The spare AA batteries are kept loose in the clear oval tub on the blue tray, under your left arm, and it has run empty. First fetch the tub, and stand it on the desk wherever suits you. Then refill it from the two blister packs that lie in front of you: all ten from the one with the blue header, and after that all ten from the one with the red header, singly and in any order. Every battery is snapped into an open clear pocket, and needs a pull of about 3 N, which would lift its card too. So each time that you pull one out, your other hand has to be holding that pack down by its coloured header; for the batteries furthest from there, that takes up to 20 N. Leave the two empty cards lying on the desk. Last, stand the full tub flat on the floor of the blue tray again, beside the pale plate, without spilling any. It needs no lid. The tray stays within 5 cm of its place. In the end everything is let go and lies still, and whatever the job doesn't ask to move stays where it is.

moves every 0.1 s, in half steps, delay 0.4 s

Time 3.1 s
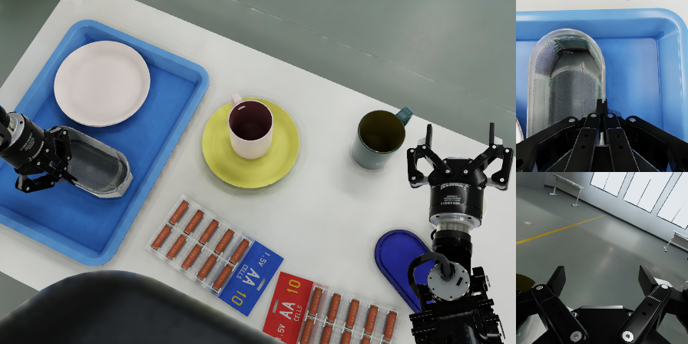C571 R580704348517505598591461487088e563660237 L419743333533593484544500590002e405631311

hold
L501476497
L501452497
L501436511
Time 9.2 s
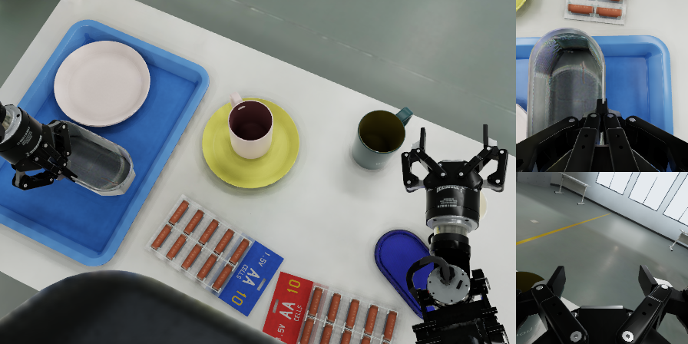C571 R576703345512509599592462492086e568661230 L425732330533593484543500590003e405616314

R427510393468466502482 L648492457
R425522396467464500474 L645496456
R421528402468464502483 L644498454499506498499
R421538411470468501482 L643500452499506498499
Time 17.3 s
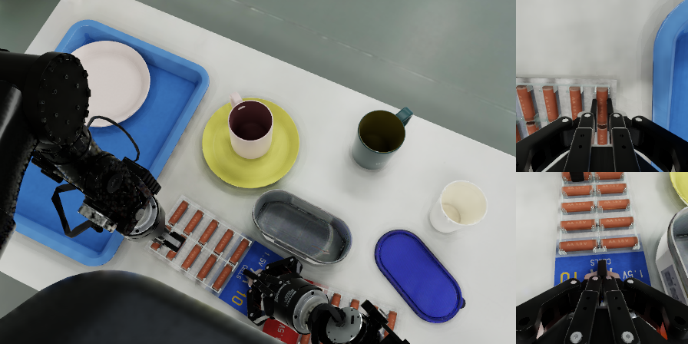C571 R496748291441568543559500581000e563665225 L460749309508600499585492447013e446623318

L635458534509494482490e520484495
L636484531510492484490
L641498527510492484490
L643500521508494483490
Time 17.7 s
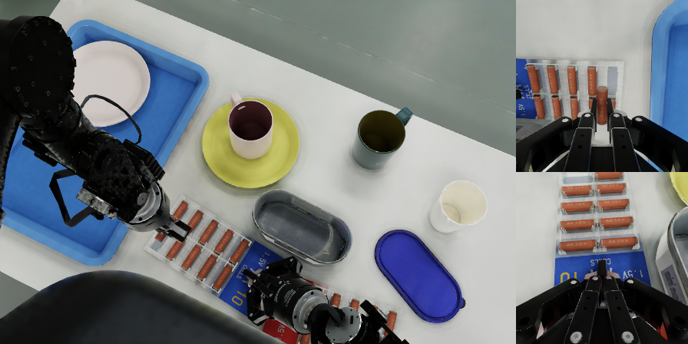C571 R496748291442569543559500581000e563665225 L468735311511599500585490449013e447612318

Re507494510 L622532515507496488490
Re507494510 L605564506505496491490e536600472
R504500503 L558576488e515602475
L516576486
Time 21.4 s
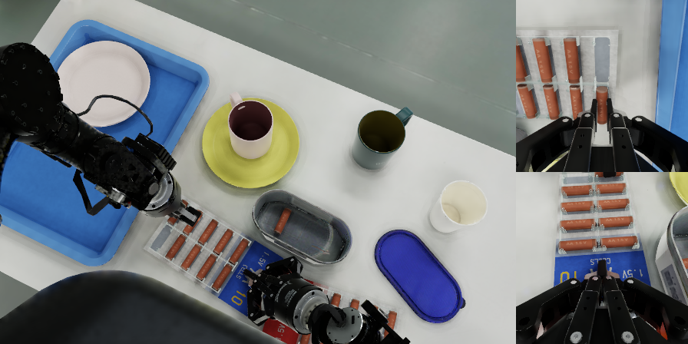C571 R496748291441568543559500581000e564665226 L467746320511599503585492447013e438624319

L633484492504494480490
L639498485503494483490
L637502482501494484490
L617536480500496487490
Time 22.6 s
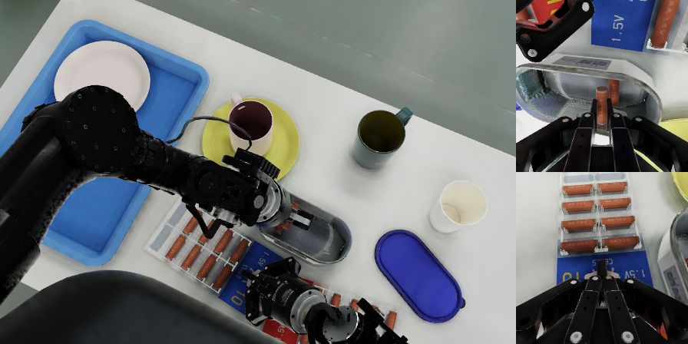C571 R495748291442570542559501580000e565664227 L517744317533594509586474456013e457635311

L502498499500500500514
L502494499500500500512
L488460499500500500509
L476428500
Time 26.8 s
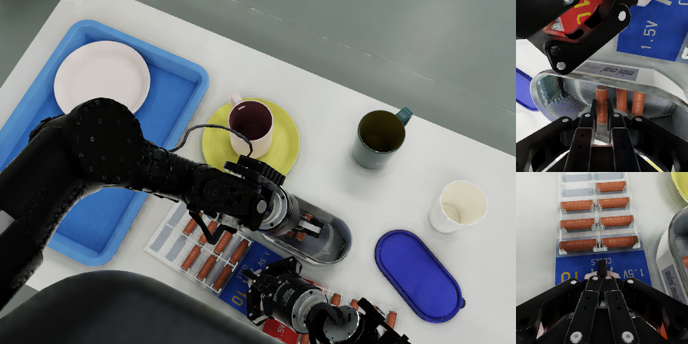C571 R496748291442570542559500581000e565664228 L524745313542591504583464457013e458639309

hold
hold
hold
L499496503501500502514
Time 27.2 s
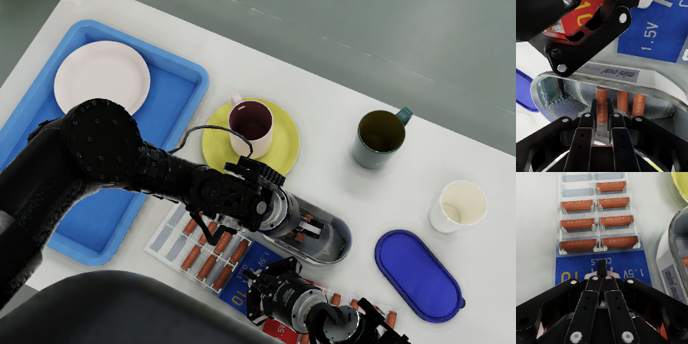C571 R496748291442570542559500581000e565664228 L524745313542591504583464457013e457639309

L498494501501500502512
L491462500500500500509
L480432500
L431432513502502508500e439438544
L385448519502506519500e427434541
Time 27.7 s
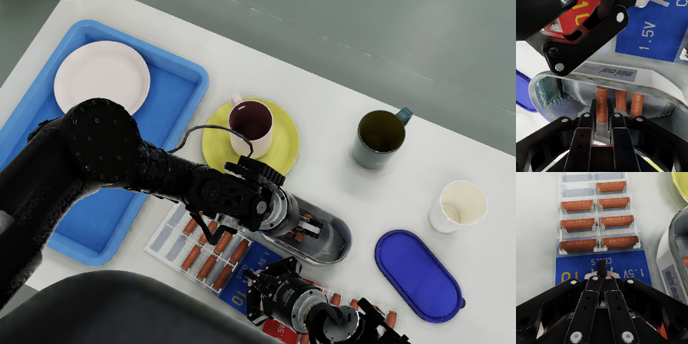C571 R496748291442570542559500581000e565664228 L524745313541591505583465456019e456638310

L356476523504506527500
L352490523504508527500
L354510518503510530500
L356520519502510532500
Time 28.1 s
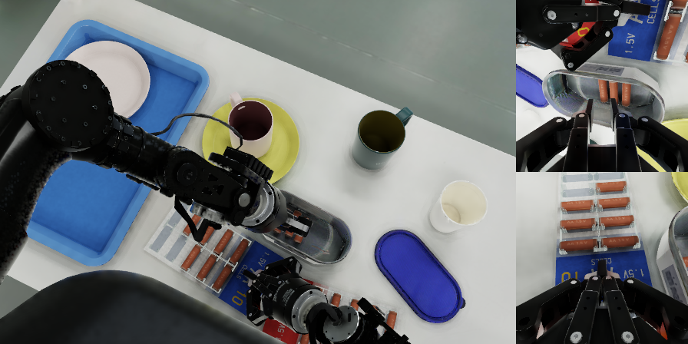C571 R496748291442570542559500581000e565664228 L510734313535594503584470454024e448628316

L405554509502506519500
L452582505
L480578490e518556487
L494558487e523542487
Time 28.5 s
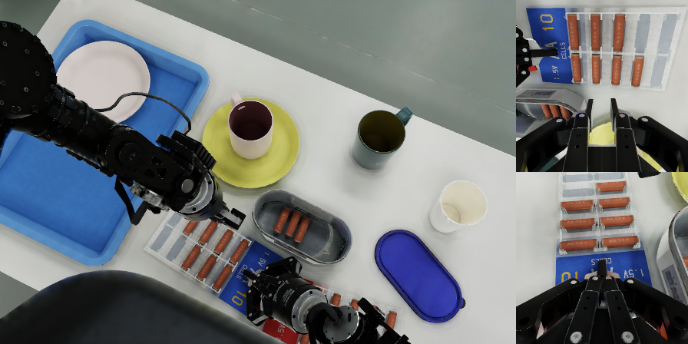C571 R496748291442570542559500581000e565664228 L480736316513599503585490448024e438623319

L505526491
L501510493
L501502497
hold
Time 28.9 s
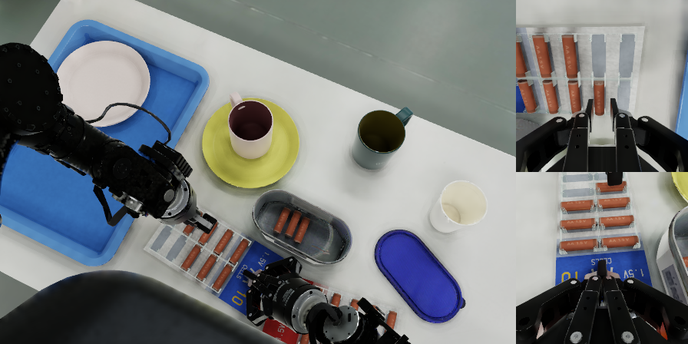C571 R496748291442570542559500581000e565664228 L474748317511599505585493447024e438628318

L500502496
L500502496
hold
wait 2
R505506497 L500500500498500501477
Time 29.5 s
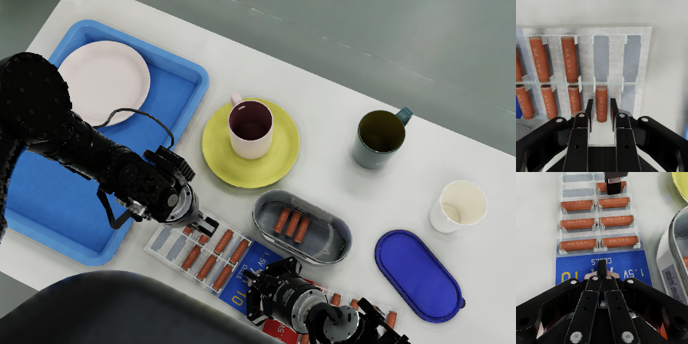C571 R496748291442570542559500581000e565664228 L474750317511599504585493447024e439631317

R510514493 L500500500498500501477
R512514492 L502492504500500500488
R512514492 L503484505500500500488
R512514492 L506444508500500500488
R512514492 L509410509
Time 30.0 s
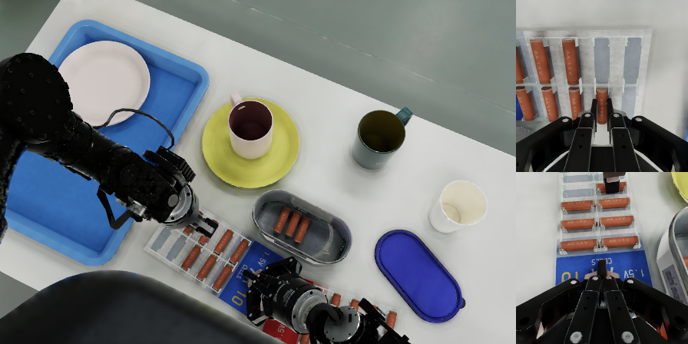C571 R496748291442569542559500581000e565664227 L474750316511599503584492447013e439630317

R505506497 L558408519505494491490
R499498503 L601424521508490483490
L632456513509492481490
L640484507507492481490e575512485
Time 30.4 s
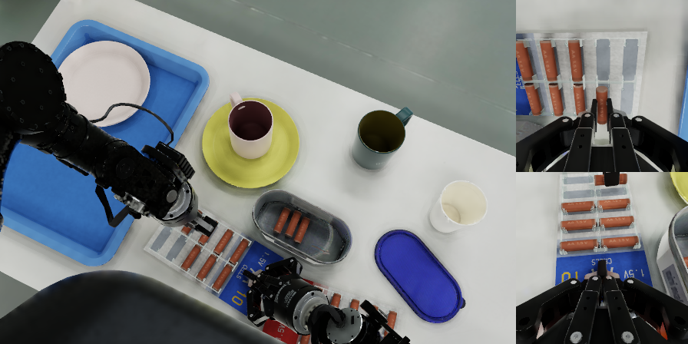C571 R496748291441568543559501581000e565664227 L474744316510599503584493447013e439626318

L628528499506494484490e581544475
L612558494505498487490
L565570483499498494490
L527564478
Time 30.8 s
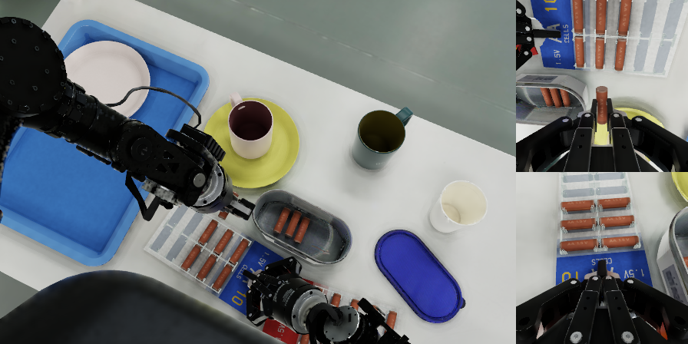C571 R496748291442570542559501581000e565664227 L498731320522597509587484454013e445622318

L505538487
L500514491
hold
hold
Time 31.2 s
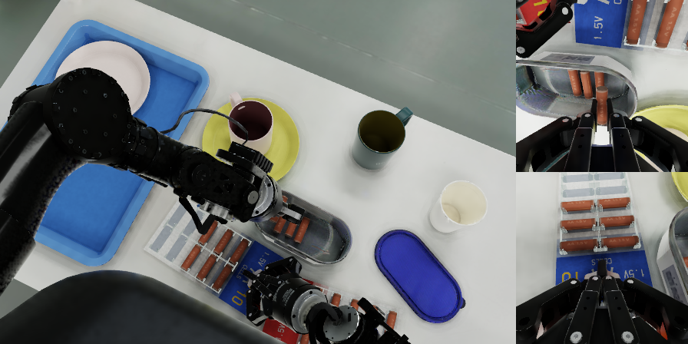C571 R496748291442570542559501581000e565664228 L512741320528595512587480455013e456631313

hold
L500498500500502500514
L500494500500502500512
L491466500500500500509
L480440500
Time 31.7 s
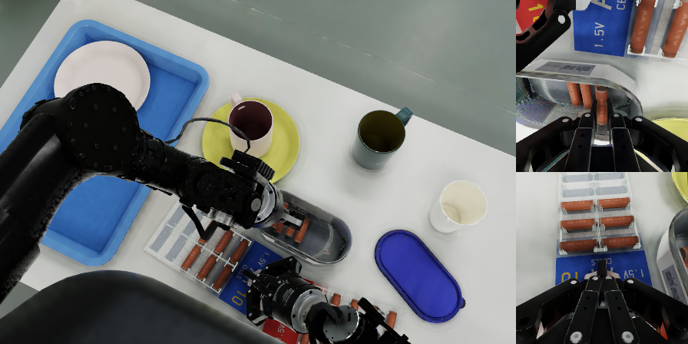C571 R496748291442570542559500581000e565664228 L513744319528595512587480455013e457634311

L441438488498502505500
L405448472493506514500
L382472461491508518500
L378490458491508518500
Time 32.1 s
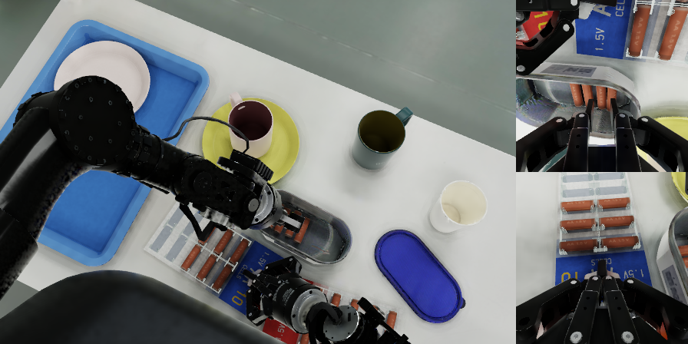C571 R496748291442570542559500581000e565664228 L511741317527596511587480454023e455631313

L379518451490508520500
L387536452490508520500
L428560463493504512500e508534494
L467576478e518554487
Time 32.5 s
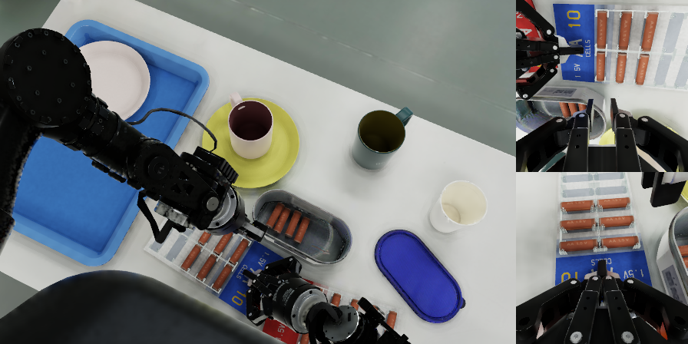C571 R496748291442570542559500581000e565664228 L492733309519598504586486451023e447621318

L497564488
L499548487
L501524493
L499510494
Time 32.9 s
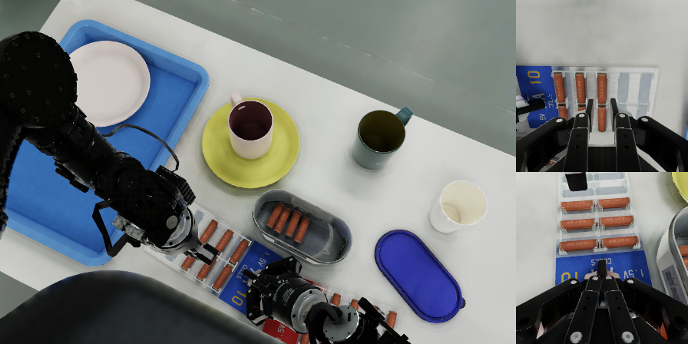C571 R496748291442570542559500581000e565664228 L474744302509600499585492448023e444624318

hold
hold
hold
hold
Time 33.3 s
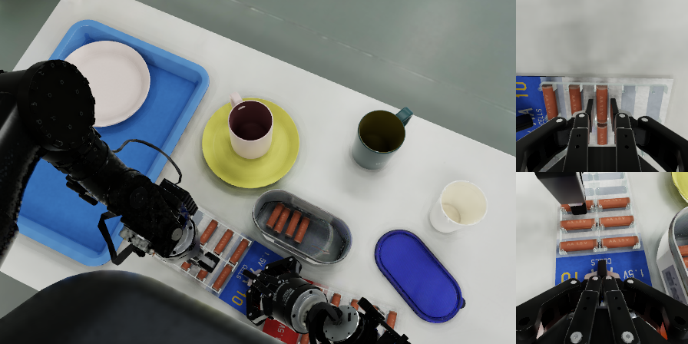C571 R496748291442570542559500581000e565664228 L474750301508600498585492448023e446630316

R505506496 L497500499500502500477
R509512491 L497500499500502500477
R509512491 L499490503500500500488
R510512489 L500482504500500500488
R510512489 L502450508500500500488
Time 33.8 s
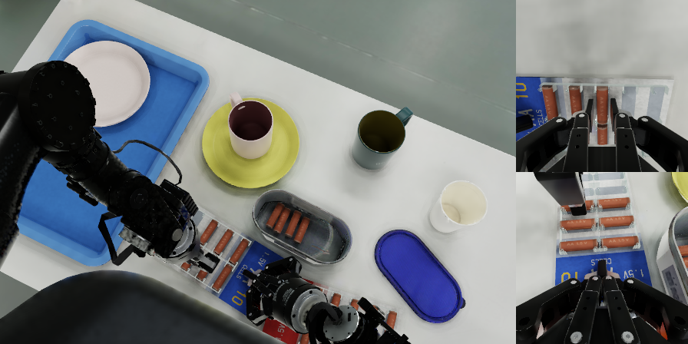C571 R496748291442570542559500581000e565664228 L474750301508600498585492447019e446630316

R509512491 L505420511
R504506494 L544414532505496491490
R497498499 L579420547508494483490
L606450552510492480490
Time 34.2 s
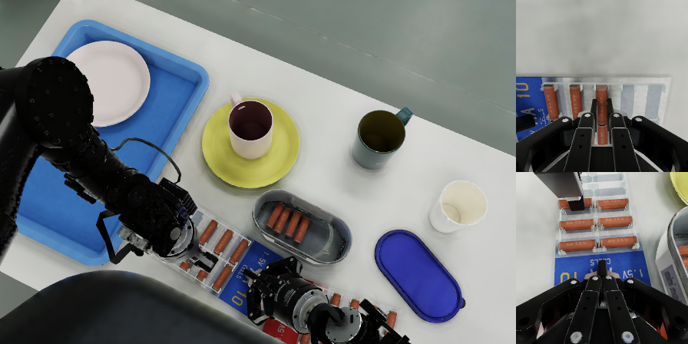C571 R496748292441569543559500581000e565664227 L473747300508600498584492447013e446628317

L619478555509492478490e540496490
L625494549508492479490e547516487
L626496547508494479490
L602534529506494484490
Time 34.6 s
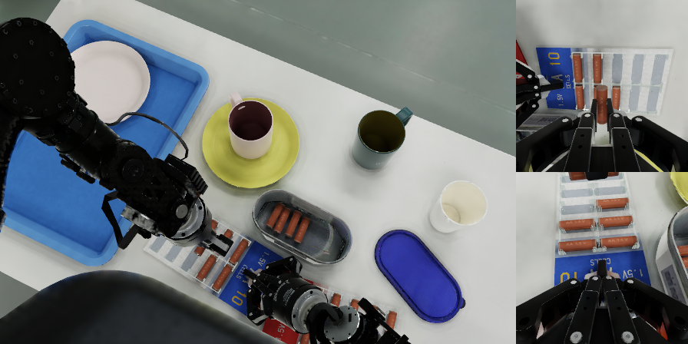C571 R496748291442570542559500581000e565664228 L487732307517599501586486450013e446618318

L582568514504496489490
L547572491
L522560485e506570475
L504534489e494542487
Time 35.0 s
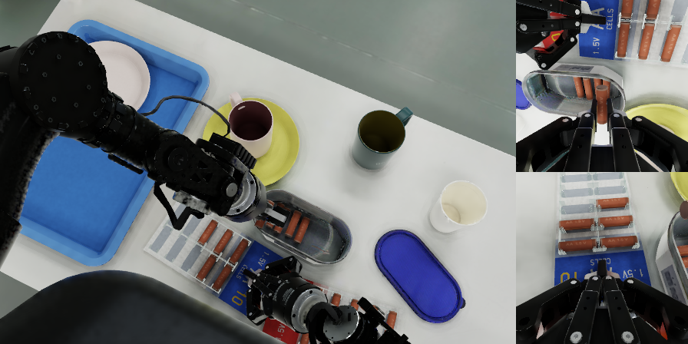C571 R496748291442570542559500581000e565664228 L509732317529595508586477454013e453621316

L495516494
hold
hold
hold
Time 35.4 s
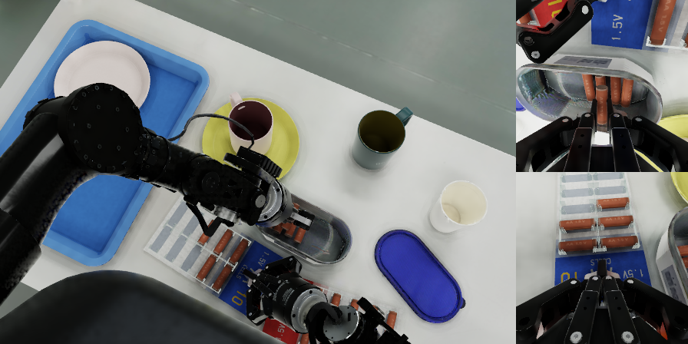C571 R496748291442570542559500581000e565664228 L518743317533594509585475454013e458634311

L500496500500500500514
L500494500500500500512
L487462501500500500509
L475430503
L425434504500504509500e443434538
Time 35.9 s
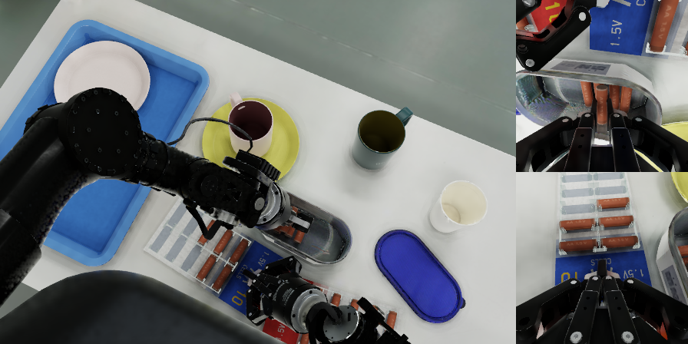C571 R496748291442570542559500581000e565664228 L517744317533594509585475454014e457635311

L378454500499508521500e434436533
L354490496496508529500
L355510493494510529500
L401552491498508519500
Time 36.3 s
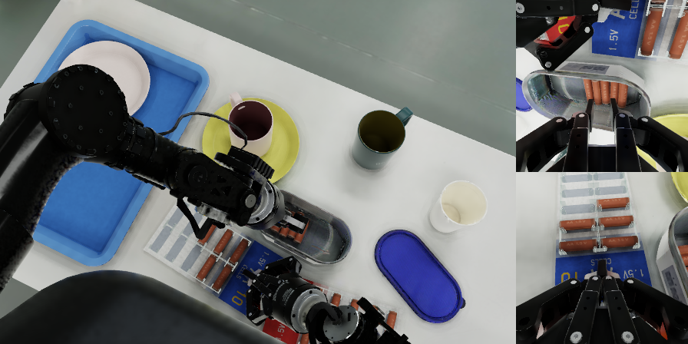C571 R496748291442570542559500581000e565664228 L512737315531595507585476453023e453628314

L447582496501502506500
L479578488
L492556488e517544485
L504528494e515520491
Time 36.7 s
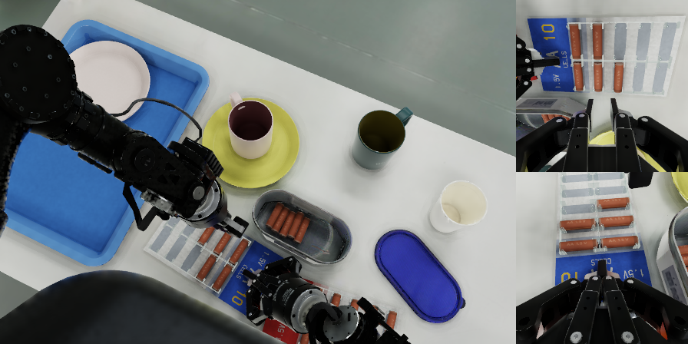C571 R496748291442570542559500581000e565664228 L483738314513599503584491447023e444623318

L505508496
hold
hold
hold
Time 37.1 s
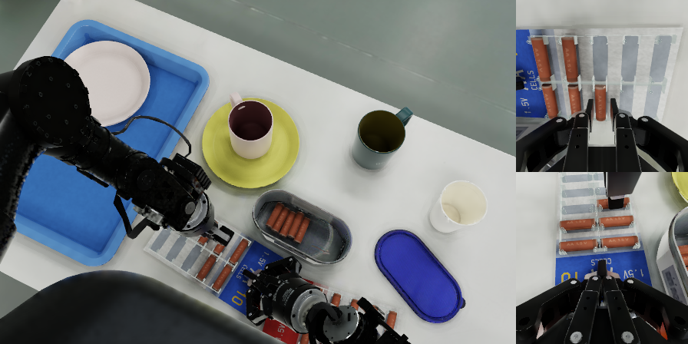C571 R496748291442570542559500581000e565664228 L481750312512599502585491447023e445631316

R505506496 L502500499500500500477
R510512493 L502500499498500501477
R512514492 L501492502498500501488
R512514492 L501484506500500500488
R512512492 L506444508502500499488
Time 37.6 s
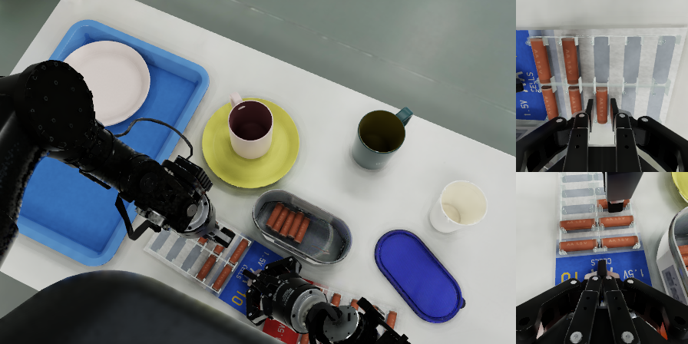C571 R496748291442570542559500581000e565664228 L481750312512599502585491447018e445631316

R512512492 L510408511
R507506497 L560408520502496486490
R501498502 L606426523503492474490
L634460517502490471490
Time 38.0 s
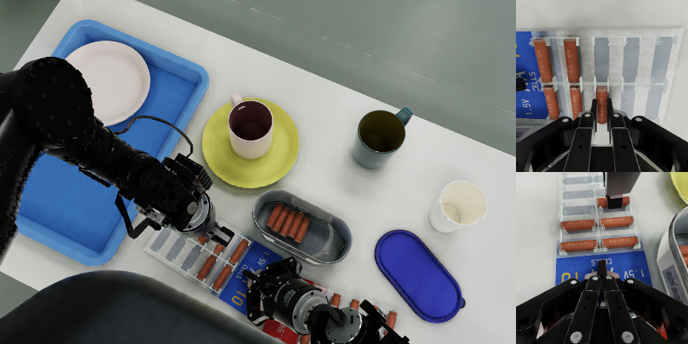C571 R496748291441568543559501581000e565664227 L481746311511599501585491447013e445627317

L642486511502490471490
L627528502501492475490
L611558492500496480490
L566570485498498490490
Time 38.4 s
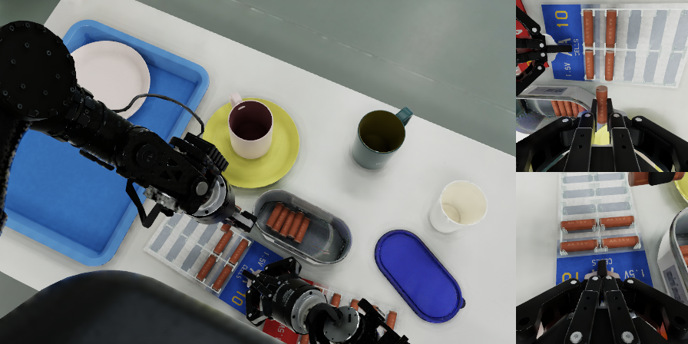C571 R495748291442570542559501581000e565664227 L496732314523597503585482451013e445620318

L528568480
L503542488
L500516491e497520493
Le493508499
